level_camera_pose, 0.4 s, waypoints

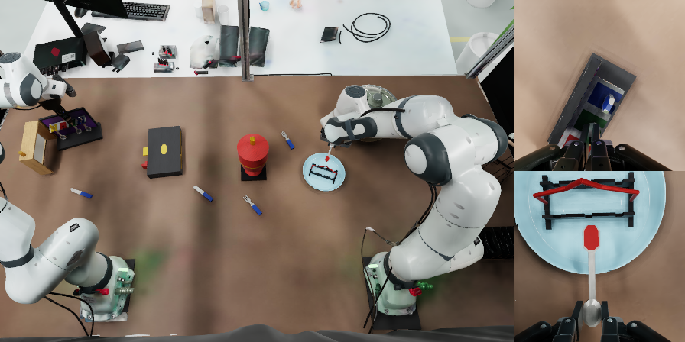R 337 1151 692, -1 100 0, -93 -1 36, 22. L -818 1072 764, -1 100 0, 75 1 -66, 6. Camera 1208, 0 90 44, 100 0 0
R584788423499600500407499536022 L295768441499600500575501434006

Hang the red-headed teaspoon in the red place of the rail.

R570765422480598499422485561000 L295769441499600500537500407000
